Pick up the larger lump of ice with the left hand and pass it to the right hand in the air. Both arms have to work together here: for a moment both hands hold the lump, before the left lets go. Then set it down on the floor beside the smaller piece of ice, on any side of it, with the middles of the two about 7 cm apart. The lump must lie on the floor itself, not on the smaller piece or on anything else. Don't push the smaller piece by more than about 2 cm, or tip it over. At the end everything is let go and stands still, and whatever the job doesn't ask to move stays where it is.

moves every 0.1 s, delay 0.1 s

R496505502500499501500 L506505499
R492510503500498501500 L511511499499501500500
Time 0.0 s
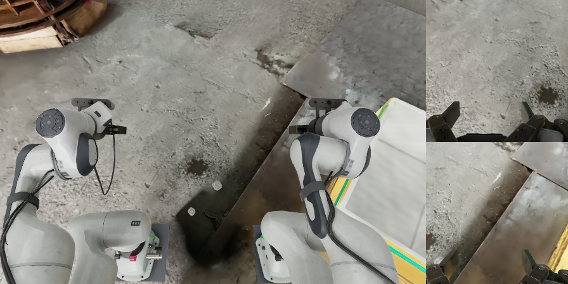C561 R588691369501589547600500498088e567644220 L406693371499588547600502497087e421646220

R488515506501494503500 L522521498497505501500
R484517508502490505500 L532527498496509502500
R481517510503488507500 L536529498495511502500
R479516510504486509500 L540530499494514502500
R479515510504485510500 L540531500493515502500
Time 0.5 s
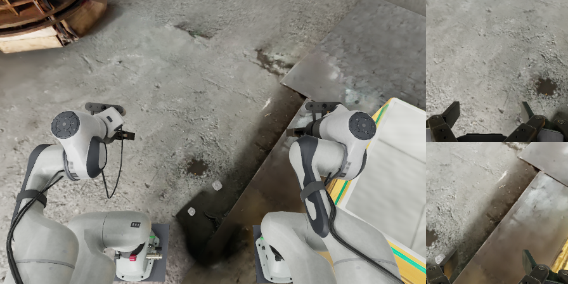C561 R585698371495588547600503506088e570644220 L414702369501591542599505488087e418645221

R479514509504485510500 L540531501493516503500
R480513509504485510500 L540532501492518503500
R479513510504485509500 L540533501492518503500
R480513510504485509500 L540533501491518503500
R480514510503485509500 L541533501491518503500
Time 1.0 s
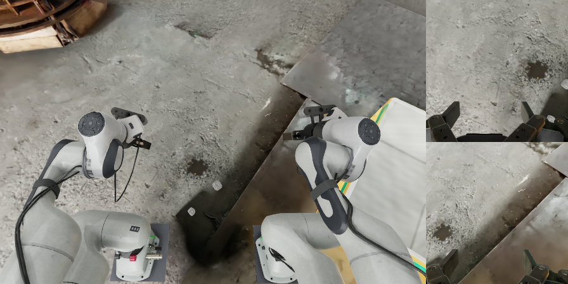C561 R580703373479585548597512523088e580643222 L428714367503595532595507469087e412640227

R480514510503485510500 L541533501491518503500
R480513510503486509500 L541532501491518503500
R481513510504486509500 L541533501491518503500
R481513510504486509500 L542532501491518503500
R481513510504486509500 L542531501491518502500
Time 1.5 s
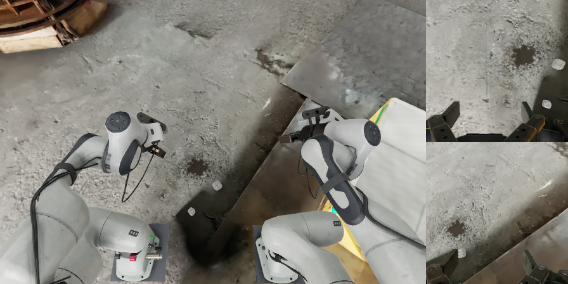C561 R575709375463581545590519539088e590640227 L441727365504598521586507450087e409631239

R481513510504486509500 L543530502490518502500
R481513510504486509500 L543530502490518502500
R482513510503486509500 L543529503490518503500
R483512511503486509500 L544530503490517503500
R484511512503486509500 L545531503490517503500
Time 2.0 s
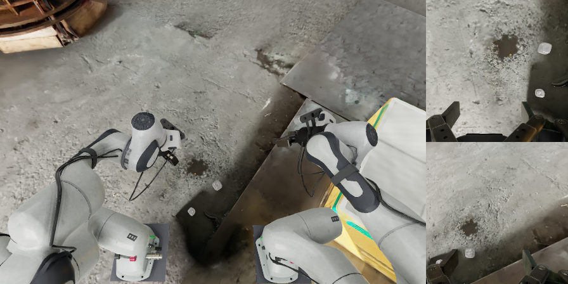C561 R569716376448575540580526554088e601639233 L454738363502600510574505433087e410622255

R485510513504486508500 L545532503490517502500
R486510514503487508500 L545533503492513501500
R487510514503487508500 L545534503495509500500
R487510514503487508500 L545534503496505500500
R491506512503490506500 L536526502498503499500
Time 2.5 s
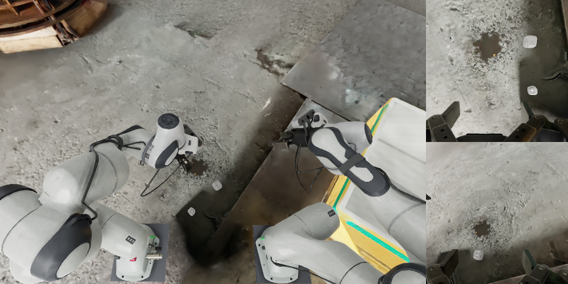C561 R564721378435568533567531568088e612638243 L468750362500600502563502422087e418617273

R491506512503490505500e514492533 L536526502
R490507511503490506500e513493534 L537526502
R489509511503488506500 L541530500
R491507510501490505500 L534524500
R490507510501490506500 L535527500
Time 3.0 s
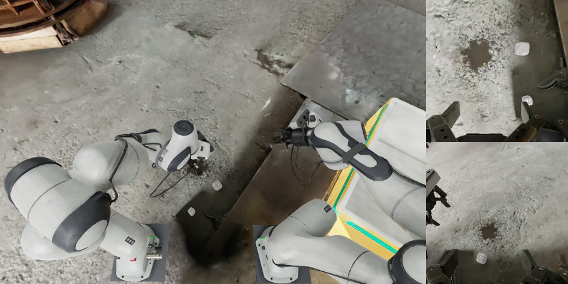C561 R560726380427563527556532576088e619638253 L479760360500600501562501421087e426617286

R489507510502489506500 L536530501
R488508509502487507500 L539533502
R490506508502490506500 L532528502
R490506509502490506500 L532531503
R490506509502489507500 L532533503
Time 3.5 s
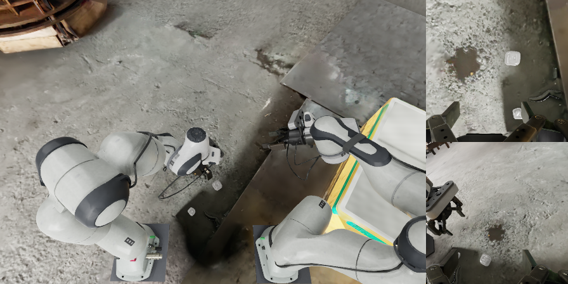C561 R557730381421558519545534583088e625639264 L489770359501600500563499422087e434619298

R488508509502487508500 L534536503
R491506509502490506500 L529530502
R489506510502490506500 L529533502
R488506510502490506500 L528536503
R487508509502488507500 L529541504
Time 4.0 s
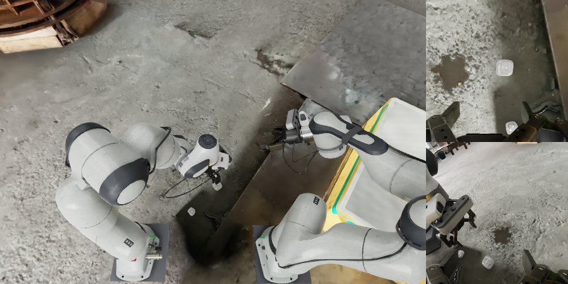C561 R553734383416553510532534588088e630641274 L498781357501600500563499422087e442625310

R489505509502491506500 L523534505
R490503509502493505500 L520535505
R491500508502496505500 L516533506
R492499506502497504500 L514530507
R493498505502497504500 L512527506
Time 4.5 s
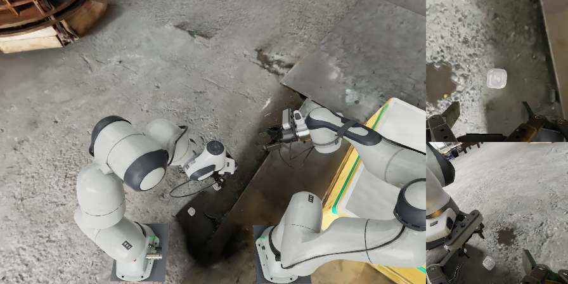C561 R551738384414551504524534591088e632643283 L504793357501600499563499422087e450632319

R493497506502498504500 L511523506
R494497506501498504500 L509519505
R494496506501499504500 L508515506
R495495506501499504500 L506513506
R496494506502499504500 L505512506
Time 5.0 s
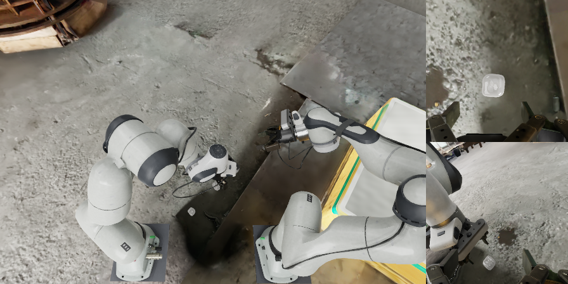C561 R550740385414550502523535591088e633643285 L506799357500600499563499422087e455637323

R496493506502499504500 L504512505
R496493505502499504500 L504512505
R496493505502499504500 L504510504
R495493504501499504500 L504507505
R495493504501500504500 L504504505
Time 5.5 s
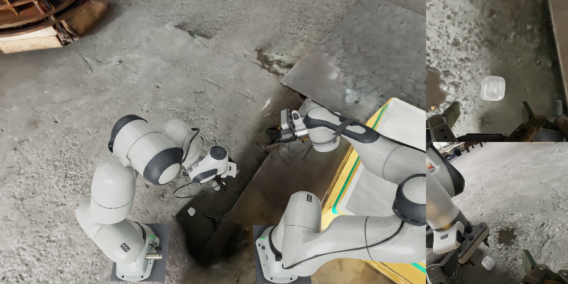C561 R550740385413550502522534592088e633644285 L507803357500600499563499422087e457639325

R496494503500500504500 L504502505
R498496501 L504501505
R499497500 L503501504
L503502504
L502502502
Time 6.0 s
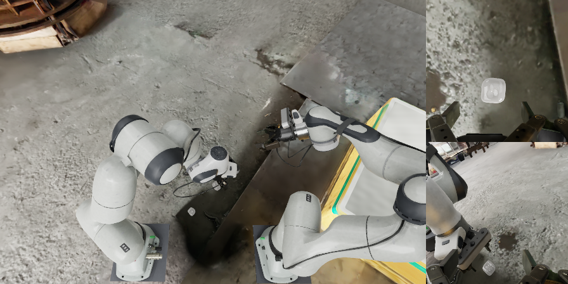C561 R549738386411546502520534592088e634645286 L507803358500600500563500422087e458639325

L501502501
hold
hold
hold
hold
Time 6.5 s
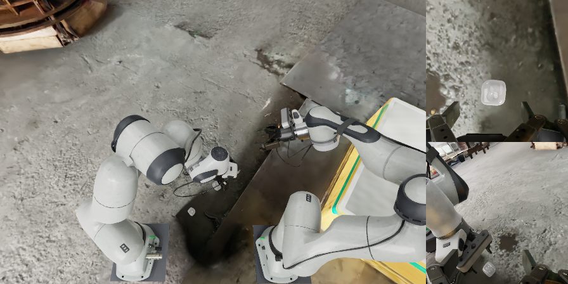C561 R549738386411546502520534592088e634646286 L508804358500600500563500422087e459640325

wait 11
R502501499
R502502499
R501502499
R501502499
hold
hold
hold
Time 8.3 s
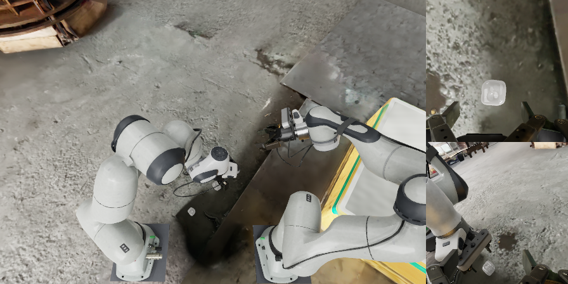C561 R549738386412547502521534592088e634645286 L508804358500600500563500422087e459640325

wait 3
L500504500500501500500
L500510500500502500500
L500519500500505500500
L500528500499507500500
L501536499499506500500
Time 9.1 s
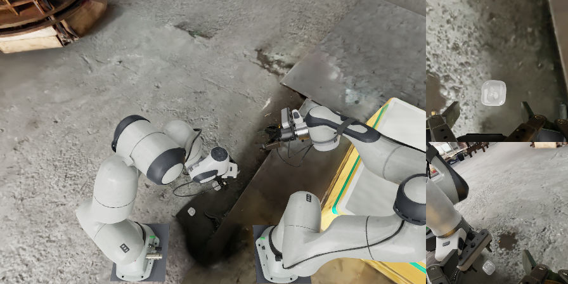C561 R549738386412547502521534592088e634645286 L507805358501600501561500421087e460642326

L502541500499506501500
L503540502500505501500
L504537503500504501500
L504529503500504500500
L504522503500503500500
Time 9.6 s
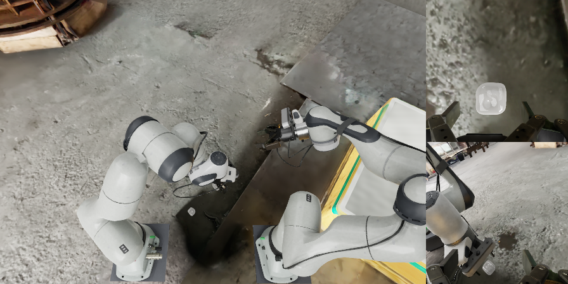C561 R549738386412547502521534592088e634645286 L507815357500600500558500419087e464648330

L503515504
L501510504
L501508504
L501507503
L501507502501503500460
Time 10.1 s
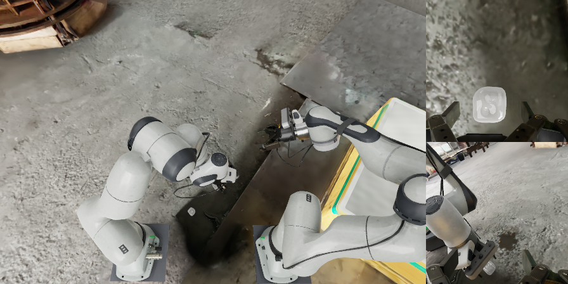C561 R549738386412547502521534592088e634645286 L508817357500600500558499419087e466651331

L501507502500503500460
L501507501500502500460
L501505501500501500460
L500502501500500500460
L499501500500500500460
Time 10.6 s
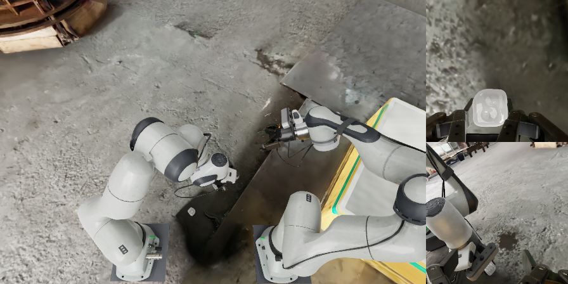C561 R549738386412547502521534592088e634645286 L508819358501600500556500417047e467652331

L499501499500500500460
L499501499500500500460
hold
L499501499
L499501499
L499501499
L499493499
L499485499
L498471502496496498490
L498456504493493495490
L498455505493493495490
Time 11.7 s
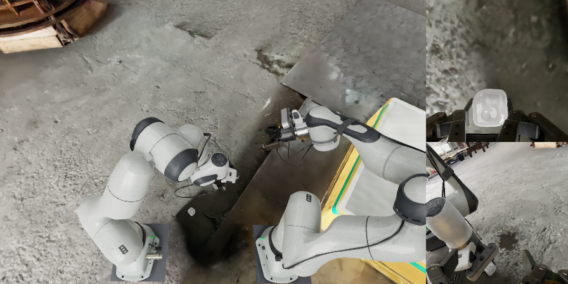C561 R549738386412547502521534592088e634645286 L509817358502600498558497418047e463651333

L495450508490490493490
L491450506488487491490
R497502500 L492451502484485488490
R494504500 L491451502483484487490
R486510500 L490453505483484487490
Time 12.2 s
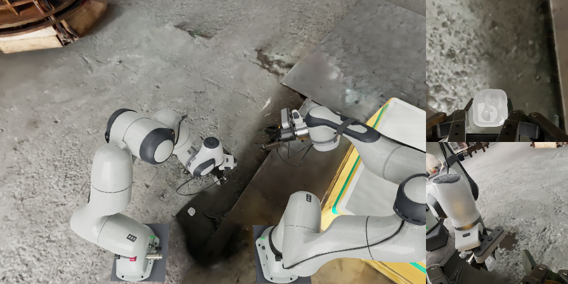C561 R549738386412547502520535592088e634645287 L510805363517597484568477430047e444646340

R479515501 L490454506483483487490
R473519502 L493456506483484487490
R470521502 L496459505482484486490
R469521503 L499462506482484485490
R469520503 L502464508481484484490
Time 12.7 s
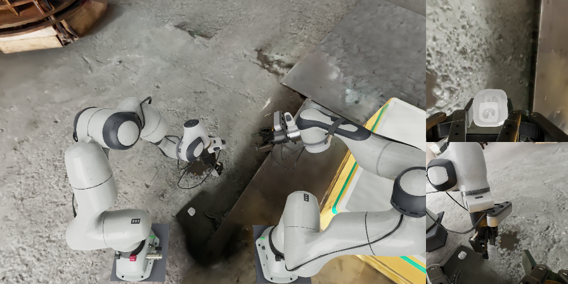C561 R541745385413549501521536591088e634646293 L506792369536589471575454453047e421645345

R469519504503500502500 L505465511481484483490
R469518504503500503500 L507465514481483483490
R468518504503501504500 L509464517481483482490
R468518504503501504500 L510463518481483482490
R468518504503500504500 L510463519481484481490
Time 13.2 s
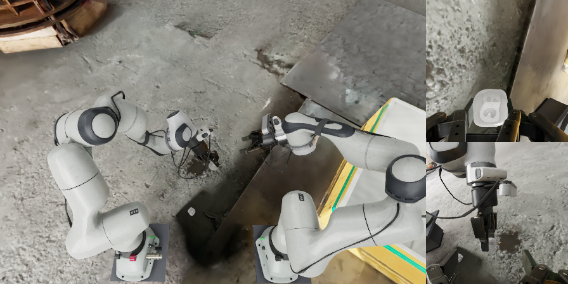C561 R530753385413550501522536591088e634650302 L505784375557574463574435482047e404650347

R469517504503500504500 L510463519482484482490
R476512505503500503500 L510468514487489485490
R479510505503500503500 L510469512489490486490
R483508506504501503500e508522514 L510469510490491487490
R485507507504501503500e507522513 L510469510490492488490
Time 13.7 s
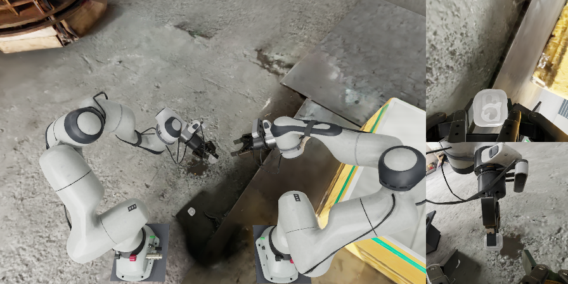C561 R522759385413549501521536591088e635656310 L505779381572559463565424506047e393656349

R486506506504501503500 L508470509492493489490
R488505505503500503500 L507472509494495491490
R490503505503500503500 L507472508495497492490
R492503505504500502500 L507472507496498493490
R493502507504500502500 L507472507496498494490
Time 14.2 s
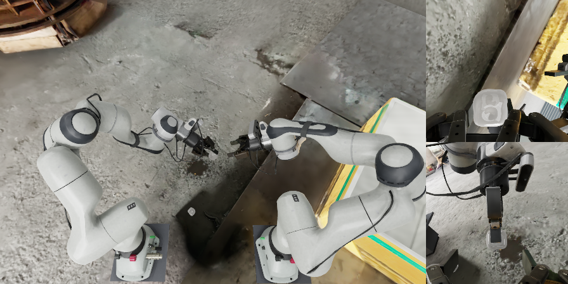C561 R519761385413549501522537590088e636658314 L505776385578552464560421514047e390660349

R494502506504500502500 L507473506496498494490
R495501506504499502500 L507475503497498495490
R496501506504500502500 L507477501497498495490
R496500507504500502500 L507478500497499496490
R497500507504500502500 L507478499497499496490
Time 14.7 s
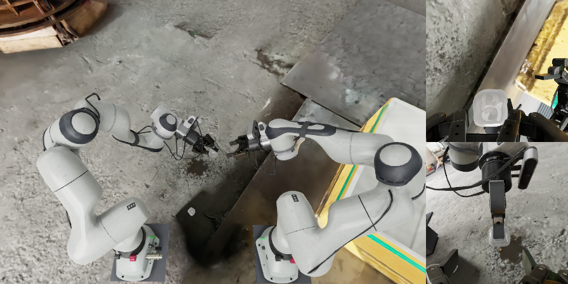C561 R518762385413549501522537590088e636659314 L505774386579551465558420516047e389660349

R496500506504500502500 L507478499497499496490
R497500506503500502500 L505482499498499497490
R497499505 L502488499
R499499504 L500495498
R500499503 L499499497
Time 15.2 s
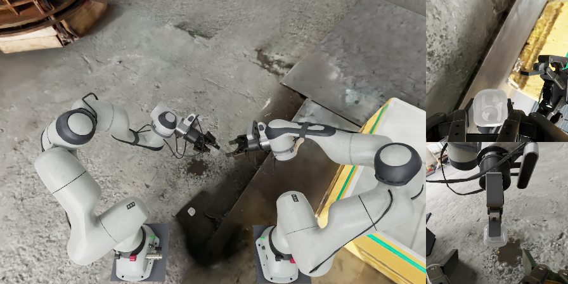C561 R517762386412547503521534591088e637661315 L507768387581547465555418518047e388659348

R501500502 L499502497
L499502497
L499502497
L499502497
R501501499 L499502498
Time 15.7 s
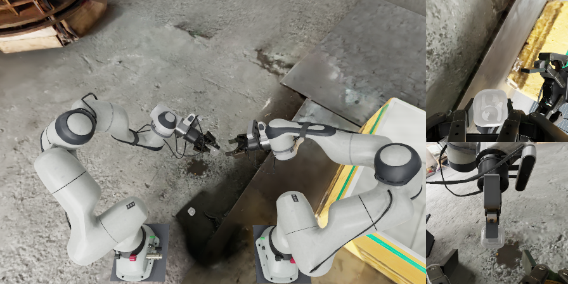C561 R517761387412546503521534592088e637662315 L507769386581546464555418518047e388659348

R501501499 L499501500
L498501501
L498501501
L498501501
L498501501
L498501501
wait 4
R496503499
R490506499
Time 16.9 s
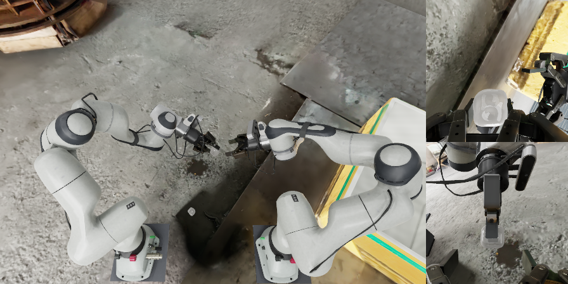C561 R517762387412547503521534592088e636662316 L507769386581547465555419518047e388659348

R482510499
R475513501
R478510503
R477508504
R479507506500502503500
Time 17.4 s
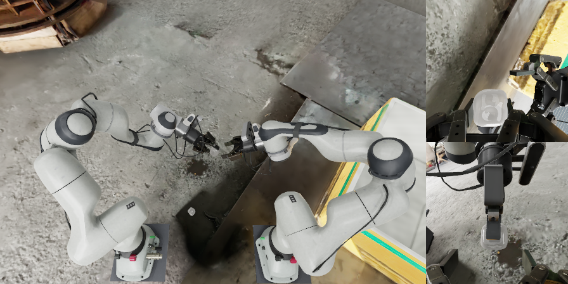C561 R511766385413550501520533592088e634664321 L506769386581547464556419518047e388659347

R481506506500502503500
R484504506500503504500
R486503506500503504500
R487502505500503504500
R488502505500503504500
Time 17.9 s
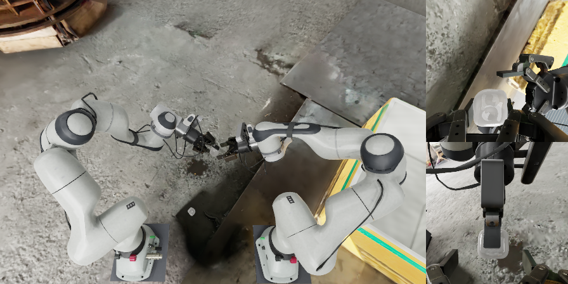C561 R506768386413550501520534592088e632667326 L506769386581547464556419518047e388659347

R487502505500502503500
R489501505500502503500
R490501505501502503500
R491501505501502503500
R493500505501503503500
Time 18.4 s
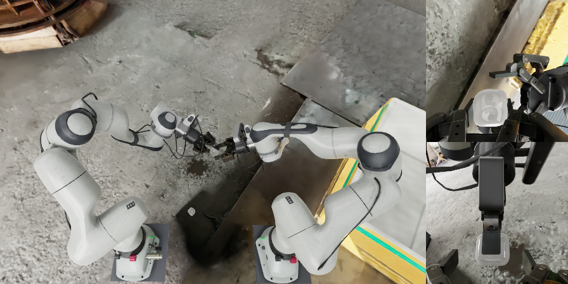C561 R503770386413549500520534592088e632669329 L506769386581547464556419518047e388659347

R494500505501503503500
R495499505501502503500
R496499504500502503500
R496498504501502503460
R496498504501502503460
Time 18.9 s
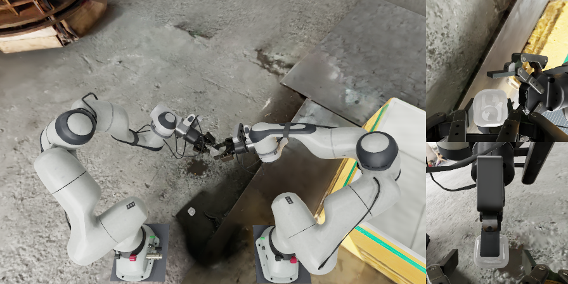C561 R503770386413549501520534592088e632670329 L506769386581547464556419518047e388659347

R496498503501502502460
R497498503501501502460
R498498502501501502460
R500499501501500501460
R500499500501500500460
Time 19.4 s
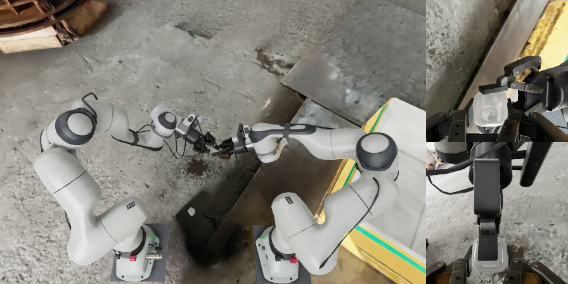C561 R502770387412547503521534591045e632672330 L506769386581547464556419518047e388658347

R501499500501500500460
R501499500501500500460
hold
hold
hold
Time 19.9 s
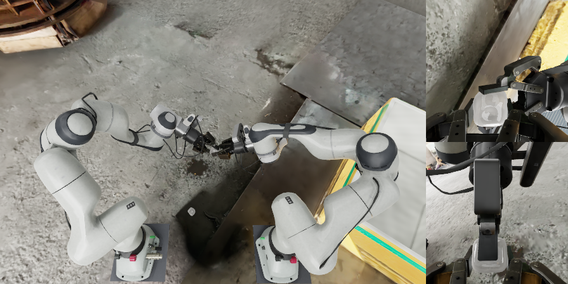C561 R502770387412547503521534592045e632672330 L506769386580548464556419518047e388658347

hold
hold
hold
hold
hold
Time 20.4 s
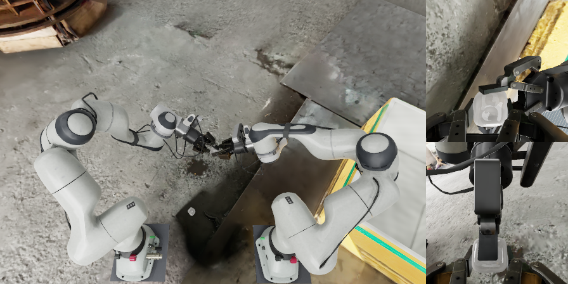C561 R502770387412547503521533592045e632672330 L506769386580548464556419518047e388658347

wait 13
L501500499499500499519
L500500500499500499519
L500500500500500499519
L500501501500500500513
R501502497 L499502502
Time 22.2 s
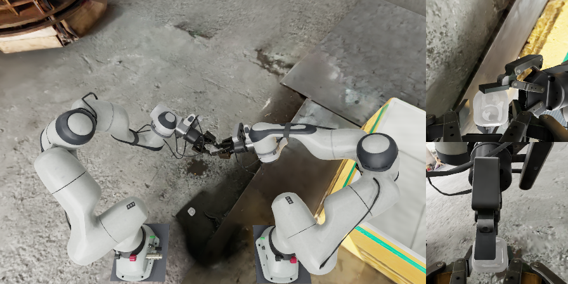C561 R502769388412547504521533592045e633672329 L507768386581547464555419518065e388658347

R501503497 L499502502
R501503497 L499502502
R501503498 L499502502
R501503499 L500502502
R502503499 L500501501
R501502499
R501502499 L494498503
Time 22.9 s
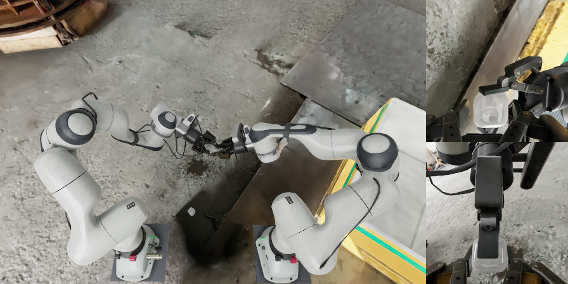C561 R502769387412547503521533592045e633672329 L507769386581547464555419518065e388658347

L488495505
L475488508
L464482509
L458479509
R498502497 L453478507
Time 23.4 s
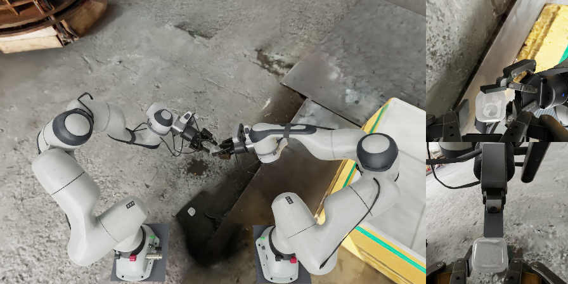C561 R502770387412547503521533592045e633672329 L500765390583544465553418521065e385657345

R497503494500498499490 L451477504502503503500
R496505491 L451477502503503504500
R494508488502494498490 L450477501503504504513
R493510485504491497490 L449478500503504504513
R492513483506488496490 L449479499503504504513
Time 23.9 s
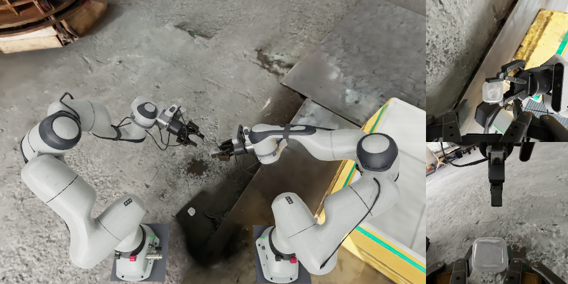C561 R501770384412547501519534592045e632672330 L484758395583543466552418522078e380652338

R492515482508485494490 L449479499504504503509
R492516481509483493490 L449480498504504503509
R493516481510482492490 L449481497504504503508
R494517482510480492490 L449481497504504503500
R494517483511479492490 L449482497504504504500
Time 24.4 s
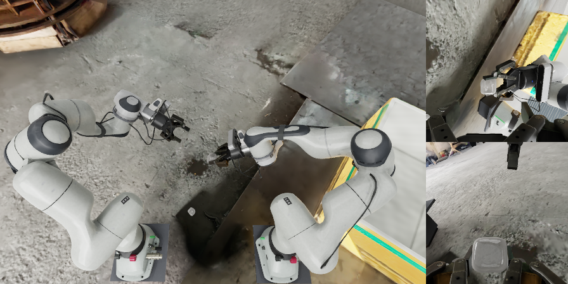C561 R497774376414551491505527596045e627669334 L467750398584543466552417523087e377647331

R495517486510480492490 L452484496503504504500
R494519485511479492490 L458487496503504504500
R493521483512477491490 L465490495503505504500
R492522480513475491490 L476494494504505503500
R491523480514473490490 L485498493504505503500
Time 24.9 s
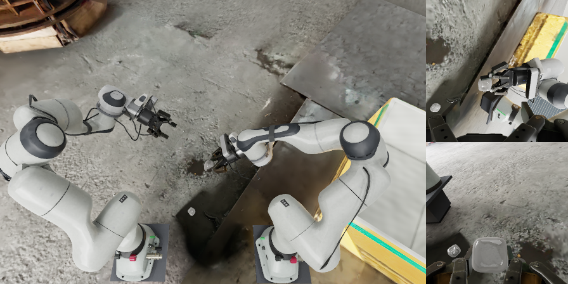C561 R493779367422558477485518597045e618664339 L454745399583544466552418523087e376645327

R492523480514473490490 L490500492504504503500
R492523481515472490490e452482517 L492501492503504503500
R493523481515472490490 L492501492503504503500
R493523482514473491490 L492501492503504503500
R494524483514473491490 L493501493503504503500
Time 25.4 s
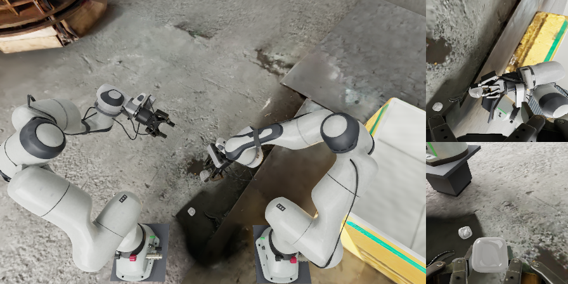C561 R489786356437569464457507590045e604659345 L453745399583544465553418521087e376644326

R494524484514473491490 L495500494502502503500
R494524485514473491490 L497501496
R493524485515472490490 L500502496
R493524486515472490490 L501502496
R493525486515472491490e451498506 L502502498
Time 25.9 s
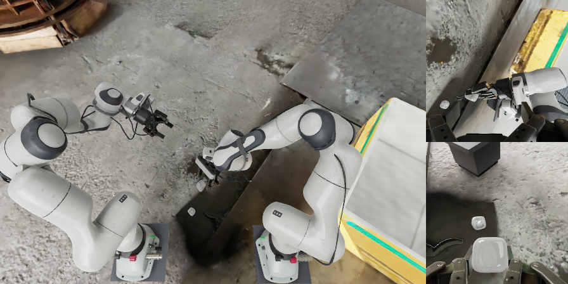C561 R485794345456579458433502574045e588656349 L451744397580548464556419518087e378642325

R492526488512479493490e463508509 L502502500
R492526491508487495490 L502501502
R493526494505493497490 L501500503
R491525496503496499490 L502500503
R487524497 L502500503
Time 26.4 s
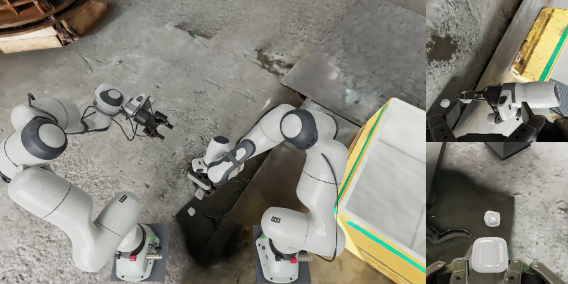C561 R485801338471587459419501559045e577656351 L451745397580547464556419518087e378642325

R484521498 L502500503
R484520500 L502499502
R485519502e506535516 L502499502
R486518503e507534515 L502499502
R487518503 L502499502
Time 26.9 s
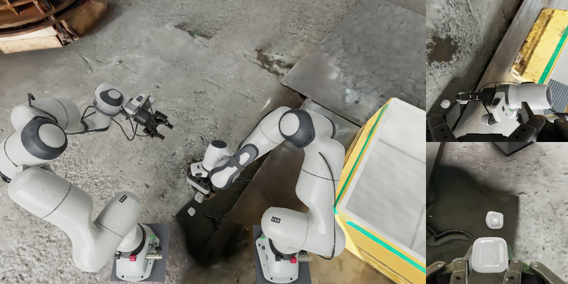C561 R483805336472587459419501558045e578663354 L451745397580548464556419518087e378642325

R489518503 L502499501
R491515505e509529511 L502499501
R492512506e508525509 L502499501
R492509505 L502499501
R493507505 L502499501
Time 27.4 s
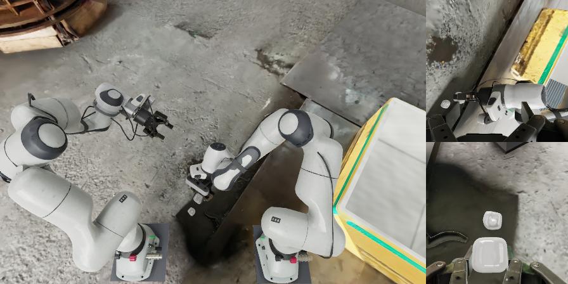C561 R482808336471586459419501559045e580668357 L451745397580548465556419518087e378642325

R493506505 L502499501
R494505504 L502499501
R495504502
R497502501
hold
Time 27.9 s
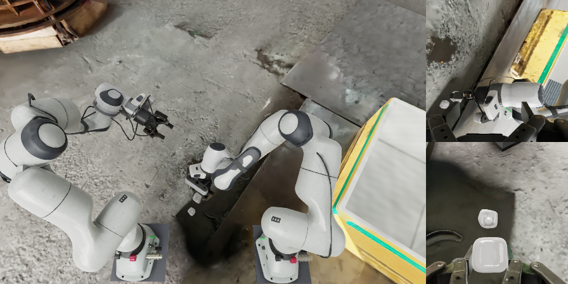C561 R481810337470586459419500559045e581671358 L452745397581547465555419518087e378642325

hold
R501497499
R501497499
R501497499
R501498499
R502498499
